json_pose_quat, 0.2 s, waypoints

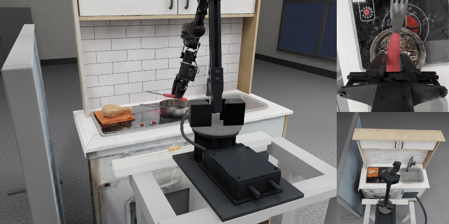R 309 -46 129, -2 30 -95, 100 -7 -4, 22. Camera -466 283 391, 87 -34 -36, -36 -93 0
{"arm": {"position": [0.309, -0.046, 0.129], "rotation": [0.117, -0.726, -0.672, -0.094], "gripper": 0.022}}

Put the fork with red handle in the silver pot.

{"arm": {"position": [0.314, -0.041, 0.125], "rotation": [0.120, -0.696, -0.700, -0.108], "gripper": 0.000}}
